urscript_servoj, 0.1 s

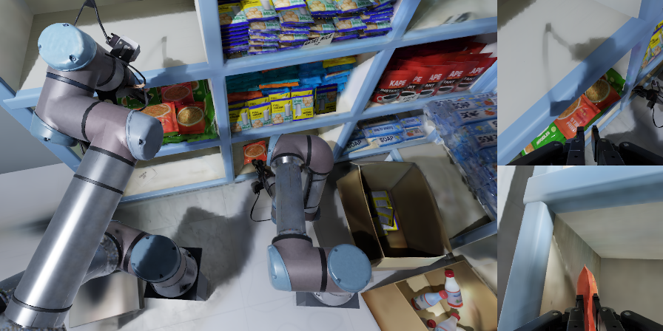R joints 90 9 94 -260 -63 80, 583 7 50, 82 45 -36, 32 17 93, 13. L joints 73 -126 113 -104 -82 -165, 375 316 751, 47 1 -88, -43 -87 -24, 12. Camera -155 -2 1346, 48 3 -87, 5 -100 0
servoj([1.5777, 0.1649, 1.6392, -4.5357, -1.1018, 1.3922]) # right
rq_move(218) # right
servoj([1.2732, -2.2039, 1.9679, -1.8129, -1.4233, -2.8741]) # left
rq_move(221) # left

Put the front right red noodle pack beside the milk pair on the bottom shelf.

servoj([1.5780, 0.1649, 1.6396, -4.5338, -1.1023, 1.3918]) # right
rq_move(247) # right
rq_move(222) # left
